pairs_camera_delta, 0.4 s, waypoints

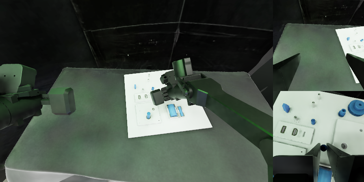R 142 8 551, -14 5 99, 94 -30 15, 10. L -238 9 341, 6 -23 97, 100 0 -6, 86. Camera 540, -4 -57 -82

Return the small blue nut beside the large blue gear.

R: position x=+70 y=-57 z=+35 rotation rx=+4.5 ry=+6.1 rz=+11.9 grip=-10 | L: position x=+0 y=+0 z=+0 rotation rx=+0.1 ry=+0.0 rz=-0.1
